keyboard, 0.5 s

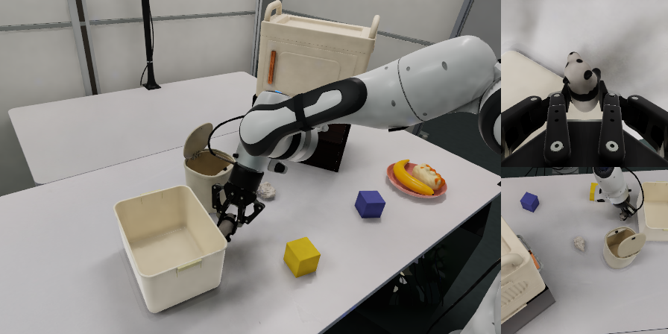R -7 605 626, -27 90 -33, 91 14 -38, 37. Camera 674, 5 56 83, 100 -9 0

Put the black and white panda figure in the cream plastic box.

> d3 r32 w2 x37
